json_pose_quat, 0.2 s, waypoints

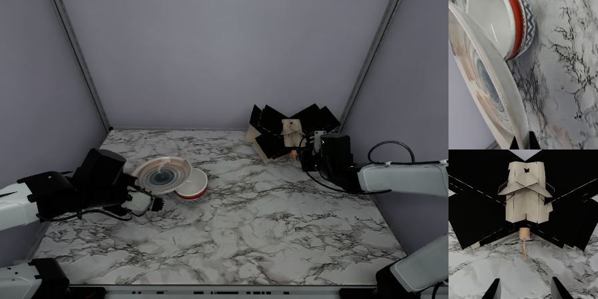R 415 -298 139, 88 4 -46, 4 -100 0, 44. L 243 243 142, 64 -27 -72, -67 27 -69, 8. Camera -173 5 657, 76 -1 -65, 0 -100 1
{"right": {"position": [0.415, -0.298, 0.139], "rotation": [0.011, -0.855, -0.016, -0.517], "gripper": 0.044}, "left": {"position": [0.243, 0.243, 0.142], "rotation": [0.206, -0.517, 0.770, -0.311], "gripper": 0.008}}

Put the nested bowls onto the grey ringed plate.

{"right": {"position": [0.408, -0.258, 0.132], "rotation": [0.036, -0.880, -0.030, -0.473], "gripper": 0.045}, "left": {"position": [0.238, 0.217, 0.173], "rotation": [0.205, -0.444, 0.791, -0.368], "gripper": 0.000}}
